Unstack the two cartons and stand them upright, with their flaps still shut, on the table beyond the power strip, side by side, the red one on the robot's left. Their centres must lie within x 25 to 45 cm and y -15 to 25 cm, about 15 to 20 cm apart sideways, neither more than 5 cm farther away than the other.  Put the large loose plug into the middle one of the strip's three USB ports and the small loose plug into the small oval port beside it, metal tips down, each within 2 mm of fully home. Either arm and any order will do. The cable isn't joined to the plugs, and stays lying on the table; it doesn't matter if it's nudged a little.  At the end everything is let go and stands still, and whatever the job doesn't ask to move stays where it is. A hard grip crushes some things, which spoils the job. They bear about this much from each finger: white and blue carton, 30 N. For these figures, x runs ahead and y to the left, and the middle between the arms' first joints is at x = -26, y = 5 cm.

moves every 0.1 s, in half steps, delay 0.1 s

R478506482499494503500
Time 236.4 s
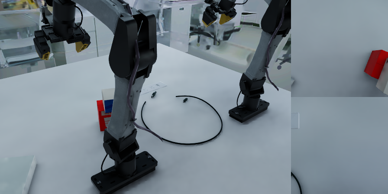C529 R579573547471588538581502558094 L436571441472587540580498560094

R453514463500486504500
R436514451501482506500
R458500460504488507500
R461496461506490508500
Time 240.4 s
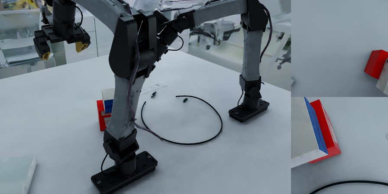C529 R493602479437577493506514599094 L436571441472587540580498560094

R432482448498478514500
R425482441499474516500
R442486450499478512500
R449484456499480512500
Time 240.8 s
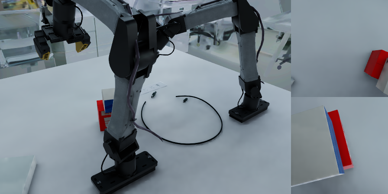C529 R485605473436576488497514599094 L436571441472587540580498560094

R449476460497482512500
R450474462498484514500
R458478465497486512500
R465480468499486512500
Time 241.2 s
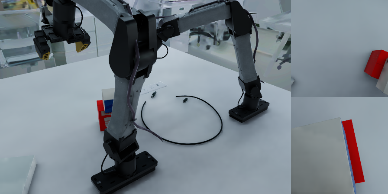C529 R479606468436575484491514599094 L436571441472587540580498560094

R466476472498488510500
R467476474498488510500
R470476475498488510500
R472478476498488510500
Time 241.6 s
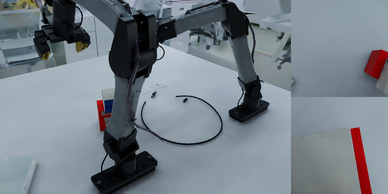C529 R476607466435574481488514598094 L436571441472587540580498560094

R472480476498490510500
R476478478498490510500
R480476481498492510500
R483472484498492510500
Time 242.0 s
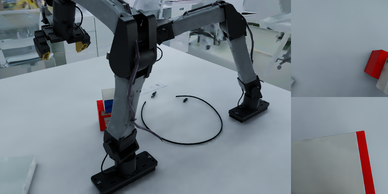C529 R474608464436574480486514598094 L436571441472587540580498560094

R481472485498494510500
R481472485498494510500
R484472486498494510500
R488480488499494507500
R495488494
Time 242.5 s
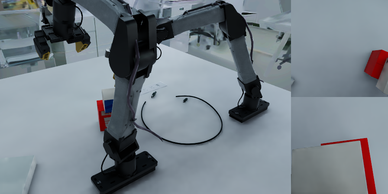C529 R473605463434572479483514598094 L436571441472587540580498560094

R496496497
hold
hold
hold
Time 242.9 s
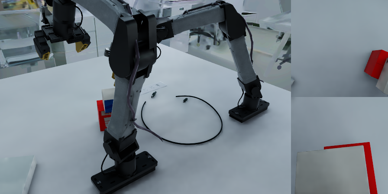C529 R472604462433571477482514597094 L436571441472587540580498560094

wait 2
R499514498500500496500
R500530496500500491500
R501544493501500488500
R505552491500500487500
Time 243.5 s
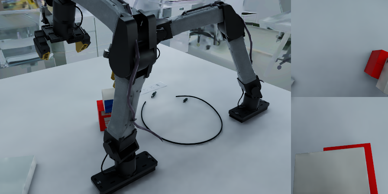C529 R471606462434572477482514597094 L436571441472587540580498560094

R506538495499500489500
R509522491500500491500
R512510488499498494500
R513508480
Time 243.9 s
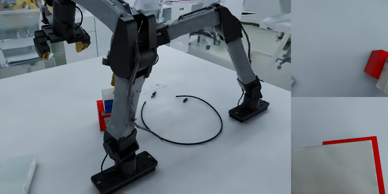C529 R471611460437574477481514597094 L436571441472587540580498560094

R512508479500496496500
R509510487
R509514496
R507518501501502493500
